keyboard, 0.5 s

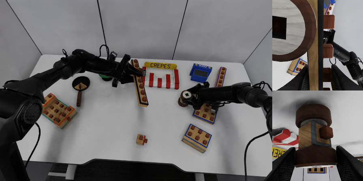R 233 627 392, -61 70 37, -51 0 -86, 51. L 6 494 402, 90 43 4, 41 -88 24, 27. Camera 695, 0 83 56, 100 0 0

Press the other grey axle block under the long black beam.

R> d9 r13 w4 i4 q3 l8 x41 L> a4 f6 s1 x27
